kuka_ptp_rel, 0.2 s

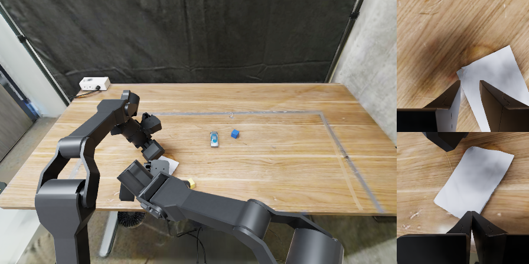R joints 58 123 90 -19 22 51, 342 172 74, 61 28 -74, 9 -95 -29, 0. L joints 0 129 110 -58 16 48, 488 204 72, 22 -27 -94, -76 -65 1, 20. Camera 33 23 635, 69 2 -72, 1 -100 -2

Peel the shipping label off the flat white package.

R: PTP_REL {A1 0.12, A2 0.78, A3 0.92, A4 -0.14, A5 -0.07, A6 0.20}
L: PTP_REL {A1 -0.18, A2 0.43, A3 0.41, A4 -0.38, A5 -0.20, A6 0.21}
L: GRIP(21.1)
